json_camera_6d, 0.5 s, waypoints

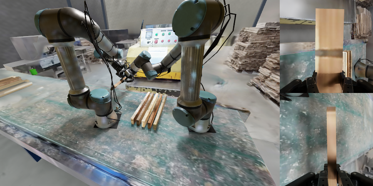R -147 -105 951, -61 48 63, -67 -74 -9, 18. L -120 -149 1036, 67 74 10, 62 -48 -63, 49. Camera 571, -4 -86 -51
{"right": {"position": [-0.147, -0.105, 0.951], "rotation": [-0.418, 0.479, -0.772, -0.671, -0.736, -0.093], "gripper": 0.018}, "left": {"position": [-0.120, -0.149, 1.036], "rotation": [0.416, -0.477, 0.774, 0.619, -0.475, -0.625], "gripper": 0.049}}

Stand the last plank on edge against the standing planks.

{"right": {"position": [-0.110, -0.080, 0.942], "rotation": [-0.407, 0.487, -0.773, -0.757, -0.653, -0.012], "gripper": 0.000}, "left": {"position": [-0.157, -0.179, 1.035], "rotation": [0.421, -0.475, 0.772, 0.617, -0.474, -0.628], "gripper": 0.080}}
